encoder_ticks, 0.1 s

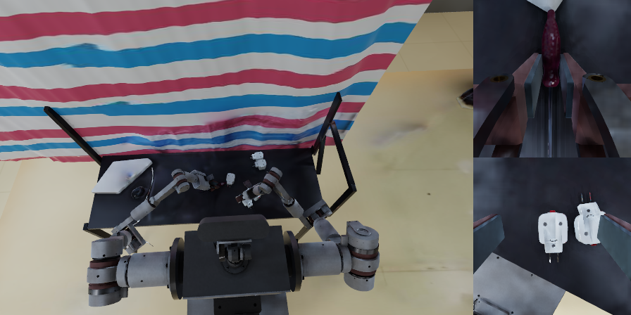R joints 133 -91 -125 -114 27 127 24, 354 -72 124, 30 16 -94, 47 -88 0, 77. L joints -107 -76 144 -114 -29 82 9, 448 79 21, 16 -47 -87, -95 -33 0, 15. Camera -92 0 1314, 48 -3 -88, -6 -100 0
3561,1010,630,753,2350,3491,2325,77,828,1182,3689,746,1723,2982,2148,15

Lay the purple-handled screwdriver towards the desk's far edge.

3558,1012,626,755,2348,3490,2326,78,823,1196,3679,734,1710,2988,2152,0
